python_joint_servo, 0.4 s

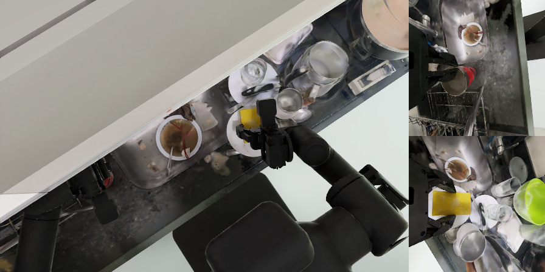R joints 20 -23 1 -139 -94 48 -88, 303 -236 241, 42 -15 -89, -42 -90 -4, 65. L joints -64 55 -65 -99 -29 -58 -87, 429 241 321, 15 6 -99, 14 99 8, 6. Camera 221 7 1348, 12 -8 -99, -55 -84 0
right.servo_j([0.357, -0.394, 0.017, -2.430, -1.644, 0.833, -1.536])
right.gripper.move(0.065)
left.servo_j([-1.123, 0.953, -1.132, -1.731, -0.500, -1.006, -1.514])
left.gripper.move(0.006)

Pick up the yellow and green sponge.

right.servo_j([0.357, -0.396, 0.016, -2.435, -1.644, 0.836, -1.540])
right.gripper.move(0.055)
left.servo_j([-1.146, 0.960, -1.161, -1.737, -0.499, -0.989, -1.514])
left.gripper.move(0.024)
